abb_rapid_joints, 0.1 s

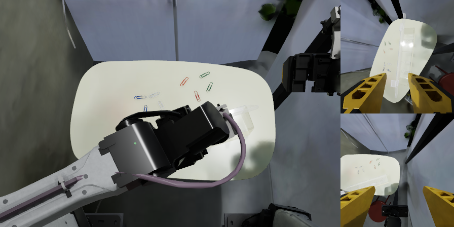R joints -12 76 97 -84 -6 -10, 272 -267 302, 47 2 -88, 1 -100 -2, 94. L joints -62 77 74 -59 -16 13, 192 -33 213, 47 -27 -84, -85 -38 -36, 41. Camera 1 -2 853, 33 1 -94, 0 -100 -1
T_ROB_R: MoveAbsJ [-12.0,76.1,97.2,-83.8,-6.4,-10.3], vmax, fine, tool0;
T_ROB_R: g_MoveTo 94.0;
T_ROB_L: MoveAbsJ [-62.3,77.3,74.2,-58.7,-16.4,12.6], vmax, fine, tool0;
T_ROB_L: g_MoveTo 41.1;

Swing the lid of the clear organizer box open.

T_ROB_L: MoveAbsJ [-61.2,78.2,72.5,-55.5,-14.7,17.6], vmax, fine, tool0;
T_ROB_L: g_MoveTo 40.3;
